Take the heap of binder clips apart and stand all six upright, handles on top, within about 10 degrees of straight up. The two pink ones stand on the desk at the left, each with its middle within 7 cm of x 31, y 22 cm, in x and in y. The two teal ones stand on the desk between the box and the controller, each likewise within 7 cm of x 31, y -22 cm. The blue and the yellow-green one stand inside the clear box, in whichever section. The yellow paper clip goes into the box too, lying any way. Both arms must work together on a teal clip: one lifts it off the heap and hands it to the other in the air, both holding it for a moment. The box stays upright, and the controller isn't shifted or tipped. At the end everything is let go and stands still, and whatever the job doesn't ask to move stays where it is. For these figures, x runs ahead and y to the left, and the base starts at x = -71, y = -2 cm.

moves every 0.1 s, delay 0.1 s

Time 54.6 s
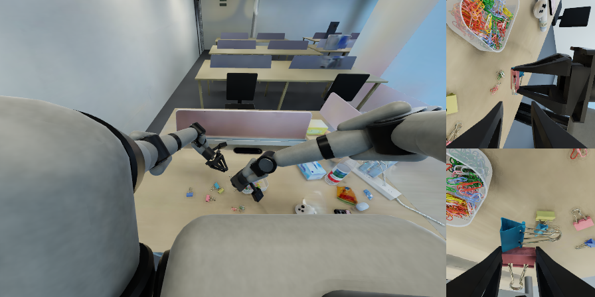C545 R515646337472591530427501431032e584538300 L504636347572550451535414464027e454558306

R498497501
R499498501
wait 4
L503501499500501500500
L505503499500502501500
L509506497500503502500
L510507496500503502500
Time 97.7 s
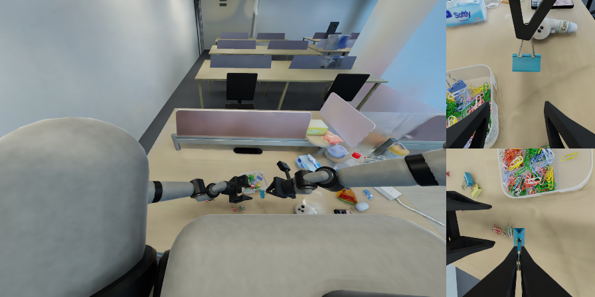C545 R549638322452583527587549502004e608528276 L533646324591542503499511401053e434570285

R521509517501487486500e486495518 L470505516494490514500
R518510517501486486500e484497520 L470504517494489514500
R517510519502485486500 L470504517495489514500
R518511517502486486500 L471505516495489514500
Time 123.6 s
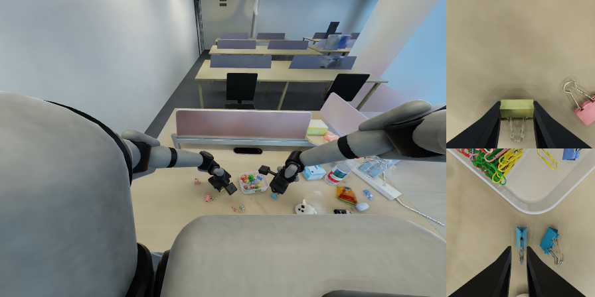C545 R565657332493600503565502576015e589534297 L499666338510599488420501440031e447554301

R478482506493507513500 L499488501507515499500
R473485506492508516500e506500497 L499490501508517499500
R474487506491509517500e506505498 L499491501508518499500
R477490505490509516500 L499491501508518499500
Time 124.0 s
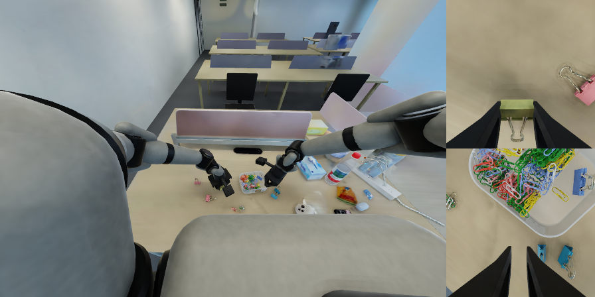C545 R553649336472596496569523569015e590531296 L499662339510599495409507458031e446549301

R478492503490509515506 L500491502508518499500
R474490505491509516506 L499491501508518499500
R471488506491508517505 L500491501508517499500
R472489506490508517500 L500490500508517499500
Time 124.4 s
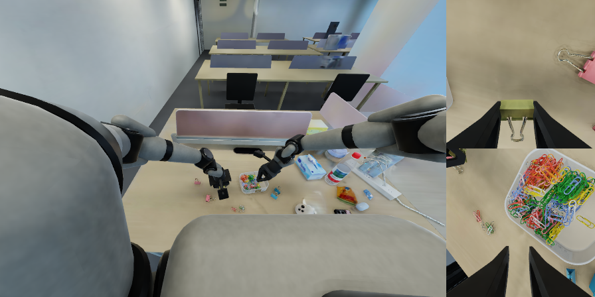C545 R542644340451586490569546556020e590534297 L499659339512599504402512484031e445545301

R471490505490508517500 L500490500508518499500
R470489506491508517500 L499491501507518499500
R469489505491508517500 L499491501508518499500
R470489506491508517500e498519503 L500491501508518499500
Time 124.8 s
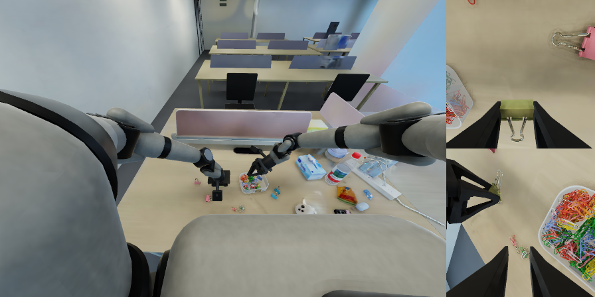C545 R530639344430571488561567542021e589539298 L499656339516598511402515511031e445541301

R471490505491507516505e497520502 L501491500508518499500
R473493502491506515505 L500491502508517499500e496493498
R483498498494504509500 L501493501505510499500e496496498
R485501496496503506500 L498495499504510500500
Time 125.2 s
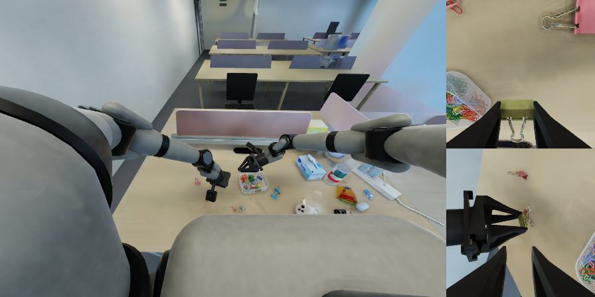C545 R519635347416554489549582530025e587545300 L500653339521596517407514535031e445538301

R484500497497503506500 L500493500506514499500
R486501497497502505500 L501493501505510499500
R491503497 L501494501505511499500
R494503498 L501492502508516499500
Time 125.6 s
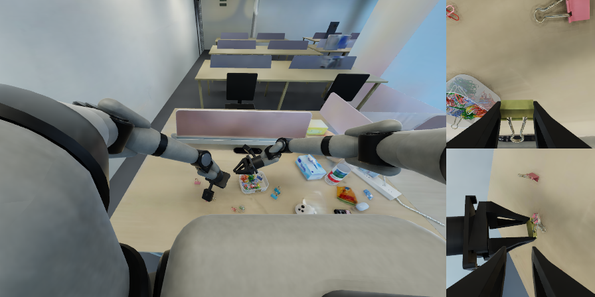C545 R514635345413548489544586525025e586548300 L500651339525595519414512550031e444536300

R496502499 L501491501509518499500
R498501499 L503489501508517498500
L503489502508517498500
L502490502509518498500
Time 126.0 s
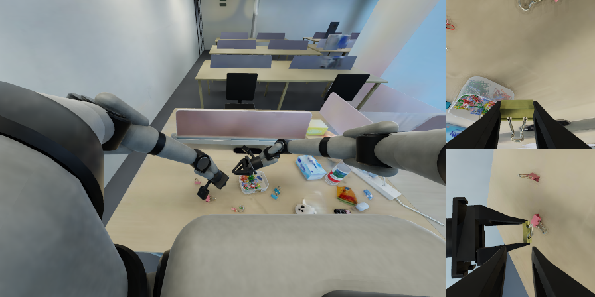C545 R513636345413548489544586525025e586549300 L500648339532592522430507571031e444533300

L501494501505510499500
L502494500504508499500
L503493500506512498500
L502493500505511499500
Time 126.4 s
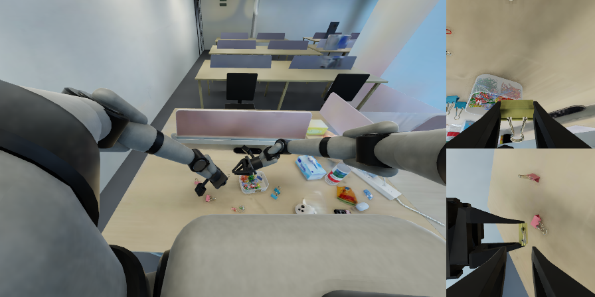C545 R513636345413547489544587524025e586549300 L501646339537590524443502582031e444531300

L501495501503507499500
L501496502502504499500e496501498
Le496502498
hold
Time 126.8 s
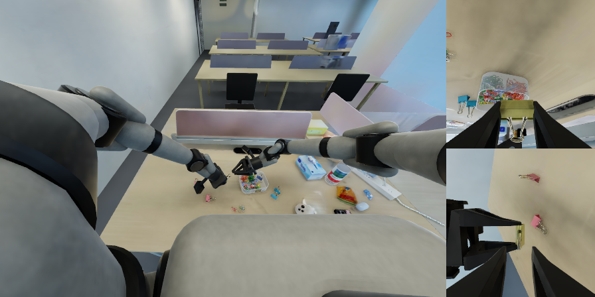C545 R512636345412547489544587524025e586549300 L501645339540588524451499587031e444530299

L501501497
L501501497
hold
hold
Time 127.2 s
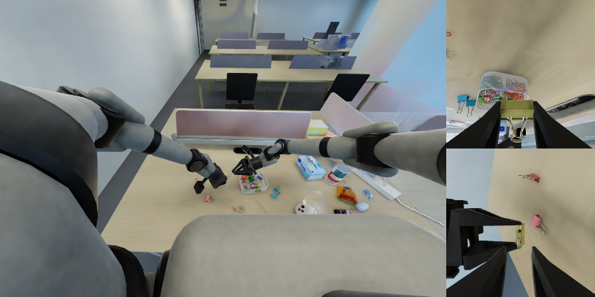C545 R512636345412547489544587524025e586549300 L501645339540588524451499587031e444530299

hold
hold
R498501500501500499500
R495503500
R492505498501500498500
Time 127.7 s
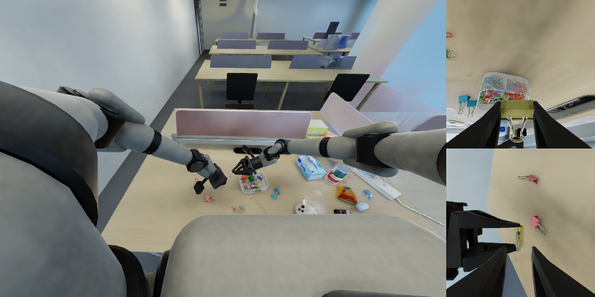C545 R512636346413548490545586525025e585550300 L501645339540589523451499587031e444530299

R488506496501500498500
R491505496501499498500
R492504495500499499495
R493503496500499499495
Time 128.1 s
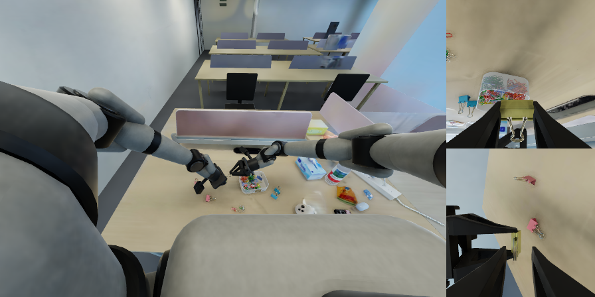C545 R510639345414550491547585526025e584551300 L501645339540589523451499587031e444530299

R493504495500500500495
R493503495
R494504494
R495503496
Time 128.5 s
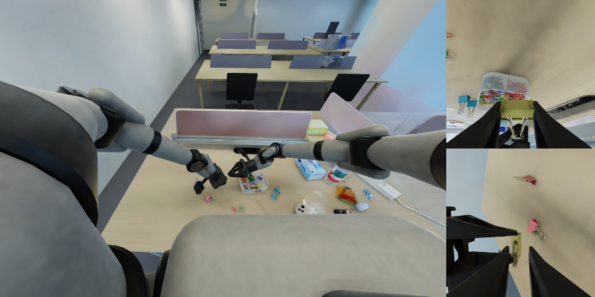C545 R507640344414550492547584526019e584552300 L501645339540589523451499587031e444530299

R496501497500499500495
R498500498500499500495
hold
hold
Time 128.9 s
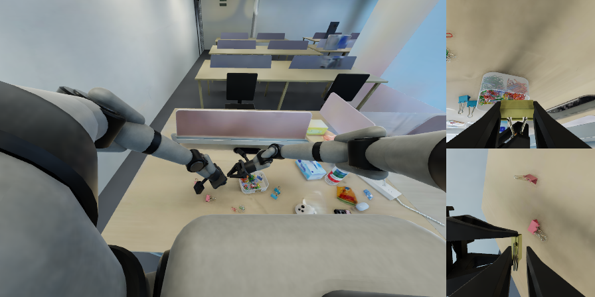C545 R506641344414550492547585526014e583553300 L501645339540589523451499587031e444530299

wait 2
R500500499500500499495
R500500499500500499495
R500499500500500500495
R501500500500500500495
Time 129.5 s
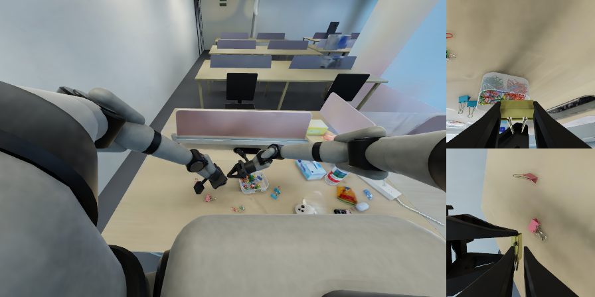C545 R506641343414550491547584526008e583553300 L501645339540589523451499587031e444530299

R501500501500500500495
L501498501
L501498501
hold
R500499500500500500509
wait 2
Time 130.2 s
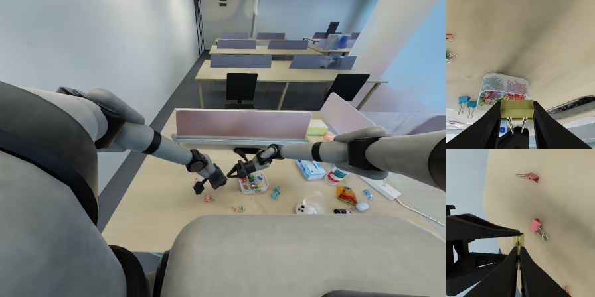C545 R505641343414550491546585526003e583553300 L501645338540589523451499587031e444530299

hold
L500499500500500500514
hold
L500499500500500500496
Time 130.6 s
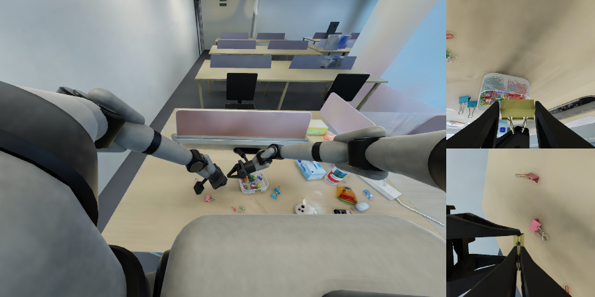C545 R505641343414550491546585526003e583553300 L501645338540589523451500587039e444530299

L499499501500499500492
L499499501500499500504
L499499500500500500509
L498499499500500500517
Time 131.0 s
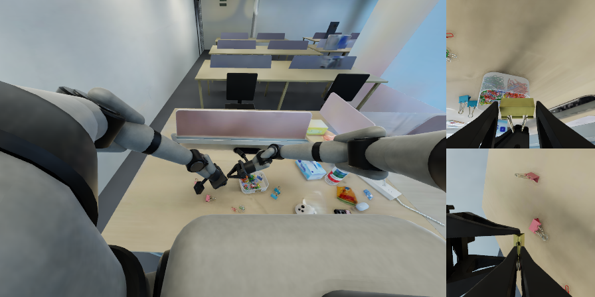C545 R505641343414550491546585526004e583553300 L501645338540589523451499587038e444530299

L498500499500499500514
R501498501 L496498498500500501508
R503497502 L494496496
R507495503 L489491495500499500500e488493492
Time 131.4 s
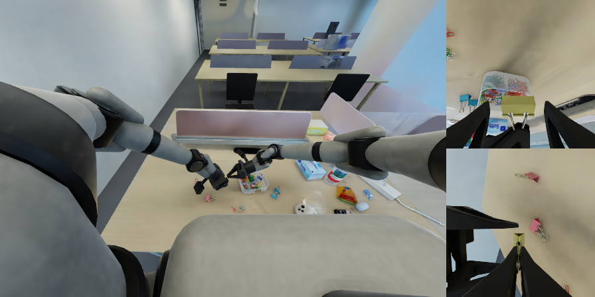C545 R505641343414550491546585526004e583552300 L501644338541588523451499587053e443529298

R510492506 L482490492e484491488
R517493506502499497500 L480493492497494501500
R522495506504499494500 L483493495497490501500
R528498505507499490500 L488498494495486499500
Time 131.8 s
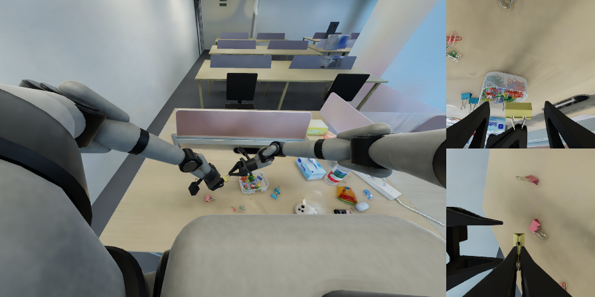C545 R509638345415551491547584528004e584550300 L496640335540589523447501585053e438527295

R529501501509498487500 L490503497494483499500
R531502501510497485500 L492505499493481500500
R533502503511497484500 L494507495493481500500
R533502504511498484500 L494508495493481499500
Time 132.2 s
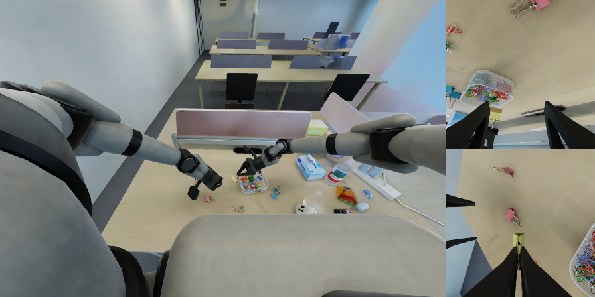C545 R520639345426567495560570538004e589543298 L493640335535590526429508570053e435526293

R532502502511498484500 L493508496492480499500
R532502502511497484500e513489490 L493508495492481499500
R532501502511497485500e513490490 L494507495493481499500
R533502502511498485500 L493508495493481499500
